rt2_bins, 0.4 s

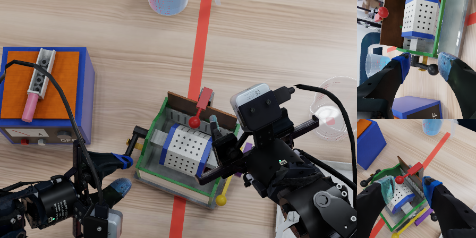R 314 -50 210, 68 50 -54, 58 -82 -3, 32. L 244 79 108, 55 -69 -47, -64 2 -77, 33. Camera 57 -20 913, 33 4 -94, 13 -99 0

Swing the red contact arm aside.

0 126 140 109 117 143 88 166 140 144 108 152 91 129 165
